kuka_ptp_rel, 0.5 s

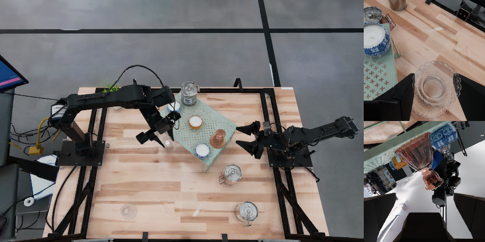R joints 16 11 5 5 28 28, 15 -214 228, 21 98 -2, -86 19 47, 80. L joints 13 94 87 -60 39 58, -20 71 246, -54 -43 -72, -62 79 0, 38. Camera -312 11 1056, 43 0 -90, 1 -100 0

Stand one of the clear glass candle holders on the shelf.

L: PTP_REL {A1 3.14, A2 9.34, A3 7.61, A4 5.39, A5 -2.41, A6 -6.55}
L: GRIP(0.0)
